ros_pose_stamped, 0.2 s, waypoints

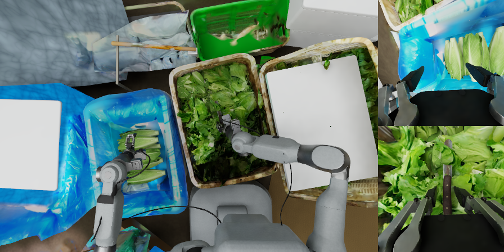R 501 92 328, 34 23 -91, 30 -95 -13, 44. L 386 518 523, 35 0 -94, -93 -3 -35, 95. Camera 440 194 1684, 2 6 -100, 0 -100 -6
right_pose: {position: {x: 0.5012, y: 0.0925, z: 0.3280}, orientation: {x: -0.968, y: -0.137, z: -0.189, w: 0.092}}
right_gripper: {position: 0.0436}
left_pose: {position: {x: 0.3864, y: 0.5177, z: 0.5232}, orientation: {x: -0.707, y: 0.684, z: -0.130, w: 0.124}}
left_gripper: {position: 0.0952}

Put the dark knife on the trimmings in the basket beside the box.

right_pose: {position: {x: 0.5009, y: 0.0908, z: 0.3392}, orientation: {x: -0.969, y: -0.137, z: -0.188, w: 0.089}}
right_gripper: {position: 0.0582}
left_pose: {position: {x: 0.3850, y: 0.4794, z: 0.5289}, orientation: {x: -0.684, y: 0.700, z: -0.164, w: 0.128}}
left_gripper: {position: 0.0832}
